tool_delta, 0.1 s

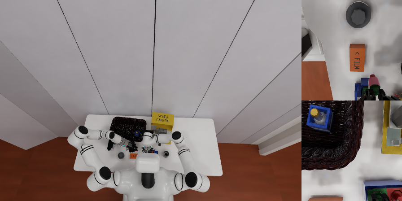R -10 1383 356, 0 100 0, 100 0 -6, 12. L -103 1322 363, 50 87 -3, 5 1 100, 12. Camera 1435, 1 85 52, 100 -1 0

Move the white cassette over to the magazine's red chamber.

R501500484500500500488 L500500500500500500488
